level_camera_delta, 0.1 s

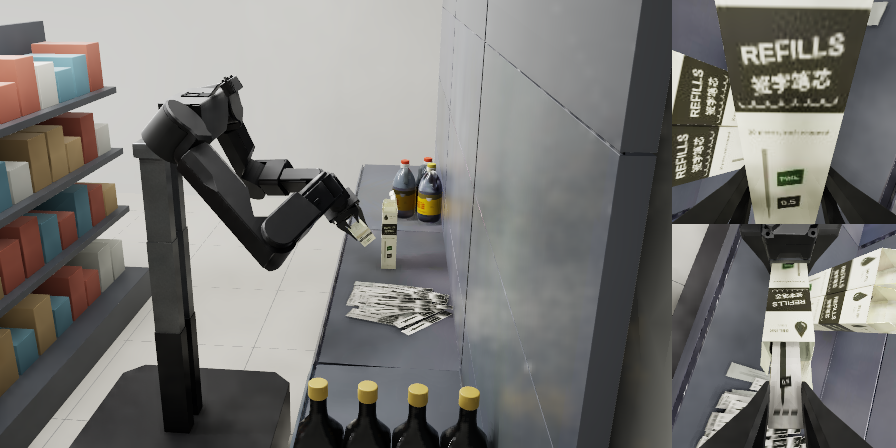R 46 659 1818, 44 77 46, 80 -57 20, 24. L 78 746 1964, 61 68 -40, -78 59 -20, 46. Camera 840, 0 34 94, 100 0 0

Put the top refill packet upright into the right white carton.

R501508510500500501496 L500500500500500500495
